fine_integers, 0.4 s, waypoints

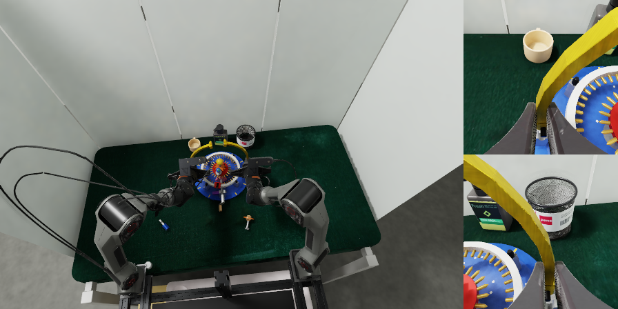R 397 -141 130, 90 2 -43, 1 -100 -4, 8. L 394 96 129, 82 -2 -57, 0 -100 4, 8. Camera -141 -42 1051, 53 -3 -85, -8 -100 -1
39731,-14104,12989,-26194,299,-16598,791,39421,9588,12924,27538,321,14507,816

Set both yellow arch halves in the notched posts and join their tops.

39565,-14332,11322,-26395,71,-16563,0,39461,9695,11322,27710,155,14205,0
